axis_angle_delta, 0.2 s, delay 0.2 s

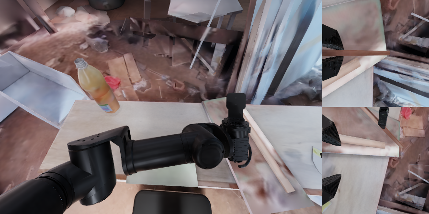R 286 -443 160, 64 20 -74, 30 -95 0, 56. L 436 -251 66, 62 -42 -66, -24 -91 35, 13. Camera 170 24 560, 55 8 -83, 7 -100 -6

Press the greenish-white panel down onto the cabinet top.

right position: 0.0 0.0 0.0; rotation: -0.04 0.17 0.99 0.1; gripper: 5.6
left position: 0.0 0.0 -0.6; rotation: 0.88 -0.11 0.46 0.1; gripper: 0.0
